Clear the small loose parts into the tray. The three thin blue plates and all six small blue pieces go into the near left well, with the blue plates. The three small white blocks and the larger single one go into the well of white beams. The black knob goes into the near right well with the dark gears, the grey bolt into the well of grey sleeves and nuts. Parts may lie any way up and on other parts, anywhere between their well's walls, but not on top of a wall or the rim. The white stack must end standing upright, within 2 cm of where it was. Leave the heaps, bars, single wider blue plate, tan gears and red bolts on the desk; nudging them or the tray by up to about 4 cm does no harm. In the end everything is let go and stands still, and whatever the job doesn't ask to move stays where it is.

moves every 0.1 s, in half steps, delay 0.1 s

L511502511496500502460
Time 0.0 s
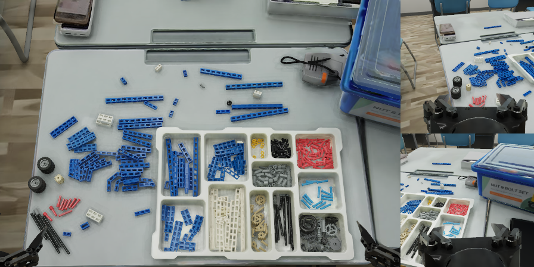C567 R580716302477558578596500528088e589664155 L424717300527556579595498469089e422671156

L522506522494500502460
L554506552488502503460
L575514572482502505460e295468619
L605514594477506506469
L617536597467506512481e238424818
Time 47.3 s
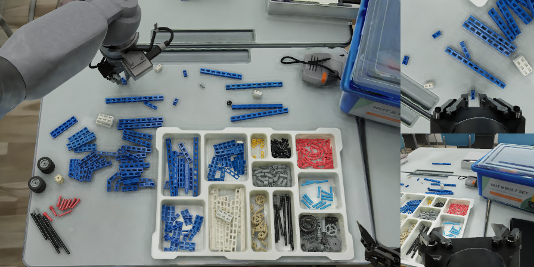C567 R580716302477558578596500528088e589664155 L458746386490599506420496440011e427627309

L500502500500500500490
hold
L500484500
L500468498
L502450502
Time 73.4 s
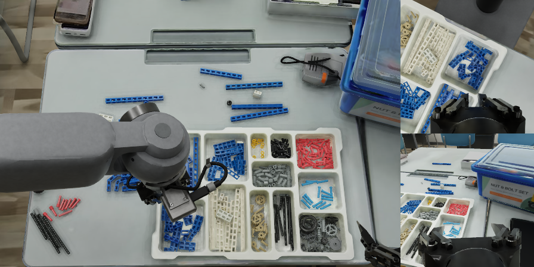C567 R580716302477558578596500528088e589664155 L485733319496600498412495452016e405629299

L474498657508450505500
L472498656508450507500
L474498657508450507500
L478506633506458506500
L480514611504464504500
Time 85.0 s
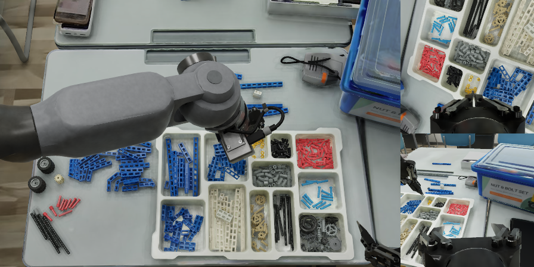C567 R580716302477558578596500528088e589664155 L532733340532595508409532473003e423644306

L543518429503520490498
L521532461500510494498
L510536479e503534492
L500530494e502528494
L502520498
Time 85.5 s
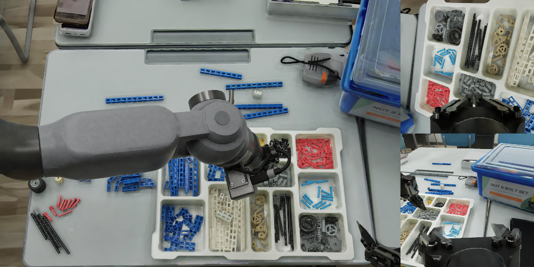C567 R580716302477558578596500528088e589664155 L537739331537593505409537482003e422649305

L502508502
hold
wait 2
L500500500500502500514
L500500500500502500512
L500492502500500500509
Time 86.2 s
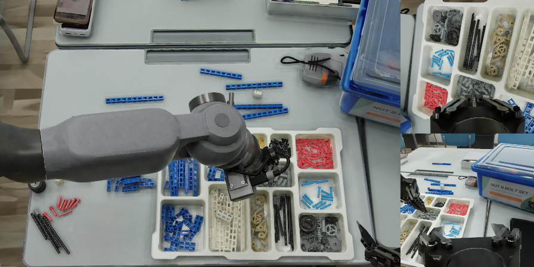C567 R580716302477558578596500528088e589664155 L537740331537593505409537482012e422650305

L500482502
L499468510504502502500
L499458518506506504500
L497468542509516513512
L493482564515522519512
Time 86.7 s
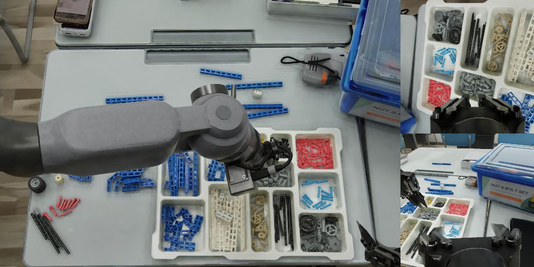C567 R580716302477558578596500528088e589664155 L536735333534594505407535487015e424647306

L485492597524528526509e555476522
L480498615530532530500e561480519
L483498621532532528500
L481496623534532527500
L480504607532526522500
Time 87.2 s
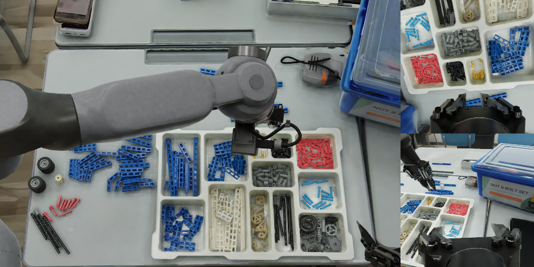C567 R580716302477558578596500528088e589664155 L533733357516596521403511520025e436641310

L483510591529520518500e526508502
L490516559517514511500e516520499
L496518534510508505500
L497510516506502502500
L498506504
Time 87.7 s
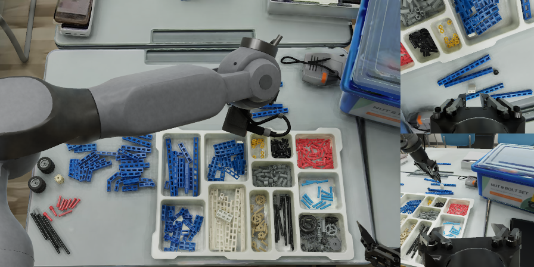C567 R580716302477558578596500528088e589664155 L530736374509592537406495534025e442641311

hold
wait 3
L504508502
L508516507500502500500
L507524511
L503528512
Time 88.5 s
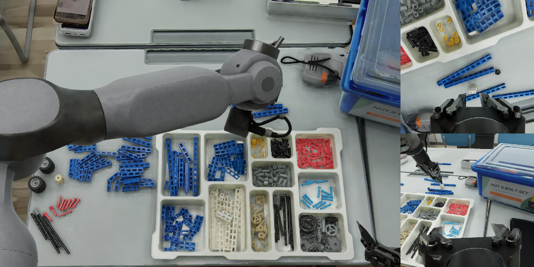C567 R580716302477558578596500528088e589664155 L532738376509592537406495535025e444642311

L501524508
L502518506
L502510504
L500506502
L500502500500500500476
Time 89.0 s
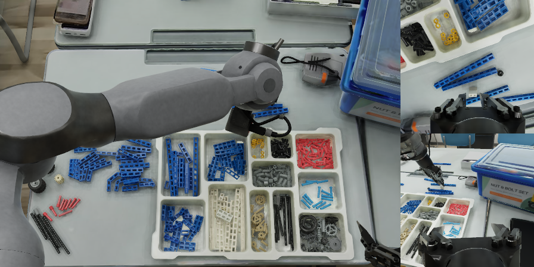C567 R580716302477558578596500528088e589664155 L532742377509592537406495535025e446644311

L500502500500500500476
L500502500500500500484
L500500500500500500488
L500486500500500500488
L500472500500500500488
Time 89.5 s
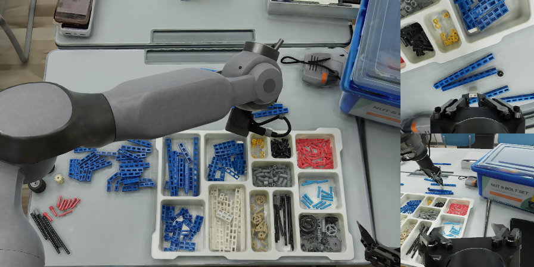C567 R580716302477558578596500528088e589664155 L532742377509592537406495534014e446644311

L502454502
L502444502
L502462502
L504482500e494502500
L500498498e496508498
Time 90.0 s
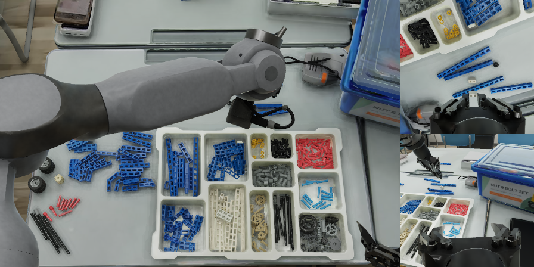C567 R580716302477558578596500528088e589664155 L532734377509592538406495534014e444640312

hold
hold
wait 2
L499496486498502498490
L494496471496502498490
L486496439490502497490
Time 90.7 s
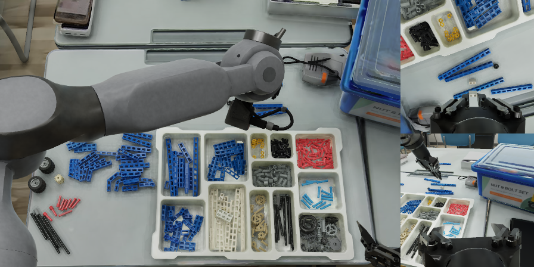C567 R580716302477558578596500528088e589664155 L532734375509593536406496535014e442641311

L480496412488504495490
L474496384486504495490
L470498363482506495490
L473498354480506493490
L469498355482504493490e424524468
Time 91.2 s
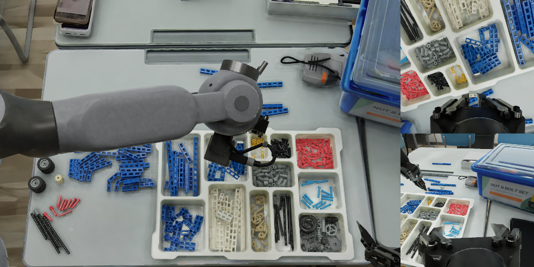C567 R580716302477558578596500528088e589664155 L524733347515596523407505537014e426641307

L470500357482506493490e428530467
L474500360481506491490
L478506390484504493490
L482514414488502497490
L490526447494500500490
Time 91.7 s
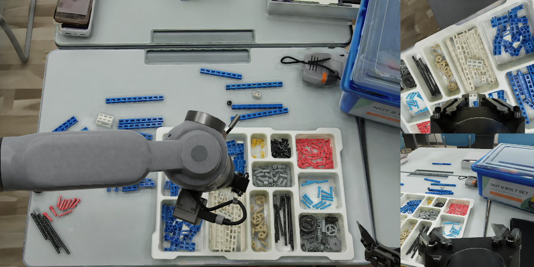C567 R580716302477558578596500528088e589664155 L517734318520597509409516539014e412646301

L492534471e491532485
L495528488e495530490
L498520494
L502508502
hold
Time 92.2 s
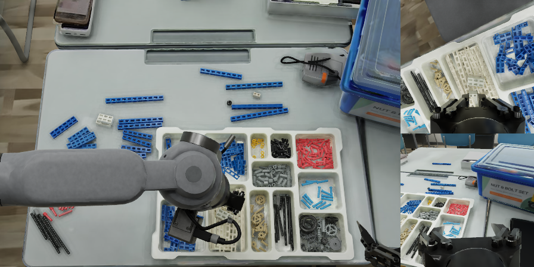C567 R580716302477558578596500528088e589664155 L516740314520598508409516539014e410650299

hold
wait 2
L500500500498500500514
L498498500498500500513
L500488502500500498510
L500480502
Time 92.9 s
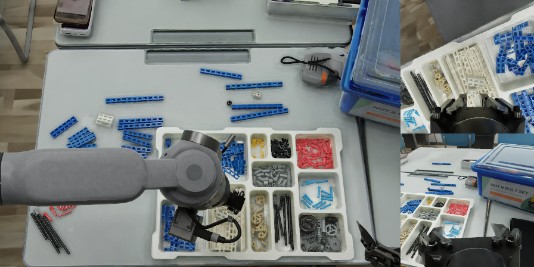C567 R580716302477558578596500528088e589664155 L516739314520598507409516538025e411650299

L503468512502500500500
L504460522504500502500
L514470555510500503500
L520486582512498503500
L524496610516496505500
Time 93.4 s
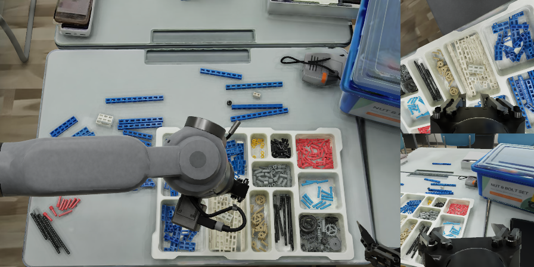C567 R580716302477558578596500528088e589664155 L519734323519597512409513539025e414647301

L529496628518496507500e554508524
L530498637520496507500e563510523
L530500637520494505500
L528500632518494505500
L527498630518494505500
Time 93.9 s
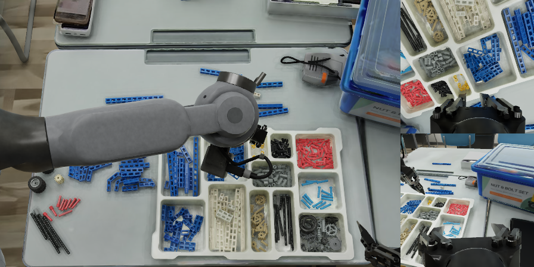C567 R580716302477558578596500528088e589664155 L527733355513595528408502538025e428648307

L520508608514494505500
L512518585512494505500
L504520552506496504500
L500520526
L499512512
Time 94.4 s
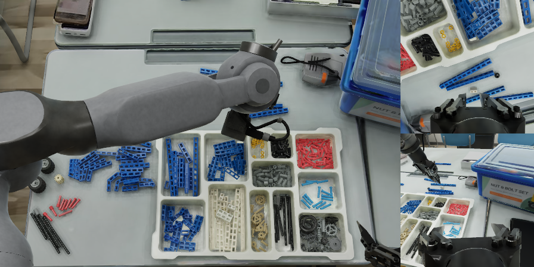C567 R580716302477558578596500528088e589664155 L531736373510593536406496535025e439648310

L498506504
hold
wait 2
L502512506502498500500
L503522512502496500500
L503534512
